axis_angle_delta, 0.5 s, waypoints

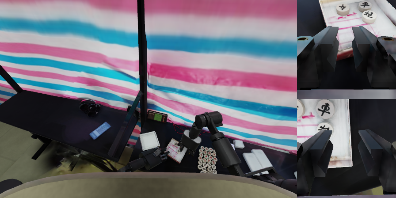R 462 -228 67, 2 1 -100, -65 -76 -1, 30. L 472 -113 44, 50 -69 -53, -81 -59 0, 16. Base. Camera 116 0 883, 71 0 -70, 0 -100 0

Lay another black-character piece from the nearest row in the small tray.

right position: -12.5 -6.6 -1.0; rotation: -0.01 0.02 -1.00 12.8; gripper: 3.6
left position: -0.1 0.2 -0.2; rotation: 0.55 0.84 0.03 0.7; gripper: 1.6
base: 0.0 0.0 0.0
